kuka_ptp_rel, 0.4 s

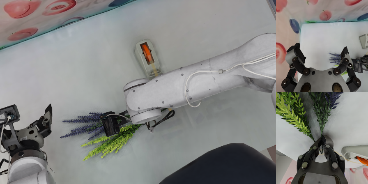R joints -10 -73 -22 -86 -20 -1 65, 338 -39 16, 0 0 -100, 98 -17 0, 1. L joints 89 -85 -93 -126 78 -7 -63, 457 240 217, 80 -13 -59, -15 -99 1, 121. Camera 225 34 1160, 15 -8 -99, -47 -88 0

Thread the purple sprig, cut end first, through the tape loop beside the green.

R: PTP_REL {A1 0.18, A2 1.85, A3 -0.48, A4 -1.50, A5 -0.54, A6 -0.11, A7 -0.55}
R: GRIP(0.0)
